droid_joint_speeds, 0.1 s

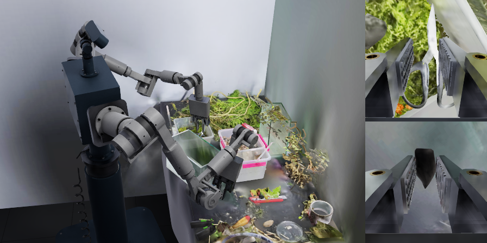R joints -64 92 95 -95 20 125 -18, 391 -270 23, -17 0 -98, 60 -79 -11, 19. L joints 27 100 -50 -68 -36 107 -110, 487 156 60, 12 12 -99, 71 -70 0, 24. Camera -264 -1452 1315, 31 76 -56, 93 -38 0

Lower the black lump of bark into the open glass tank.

[0.00, 0.00, 0.00, 0.00, 0.00, 0.00, 0.00, 1.00, 0.00, -0.04, 0.00, -0.01, -0.10, -0.06, 0.05, 0.58]
